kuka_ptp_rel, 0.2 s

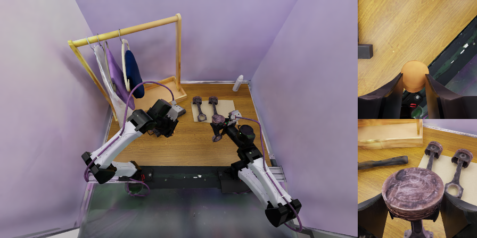R joints 19 32 27 -3 -9 2, 255 -185 230, 87 47 -15, 46 -88 -7, 71. L joints -46 75 86 -67 8 -4, 181 82 260, 27 -49 -83, -72 -67 16, 30. Camera -143 40 976, 49 0 -87, -1 -100 0

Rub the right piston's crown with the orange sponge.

R: PTP_REL {A1 -5.66, A2 -0.67, A3 1.67, A4 -4.73, A5 -0.71, A6 -0.49}
R: GRIP(30.2)
L: PTP_REL {A1 -0.39, A2 -1.47, A3 -4.00, A4 1.57, A5 -2.11, A6 -2.12}
L: GRIP(0.0)
